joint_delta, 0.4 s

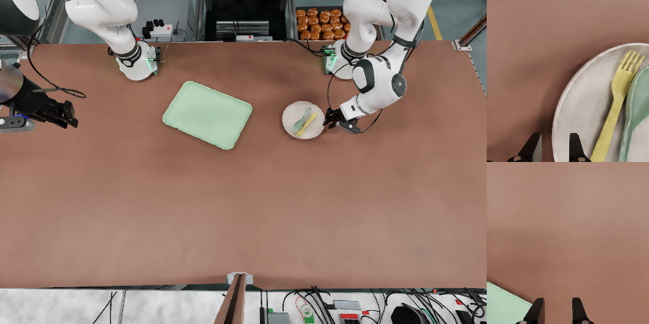R joints 4 -1 1 -94 3 91 1, 541 -464 447, -4 4 -100, 6 -100 -4, 26. L joints -15 0 0 -158 -41 150 42, 345 390 63, -10 -33 -94, -33 -88 35, 26. Camera 865 31 1042, -33 -2 -94, 0 100 -2

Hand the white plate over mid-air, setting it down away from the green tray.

R500500500499500500500499 L483570479512441559540499
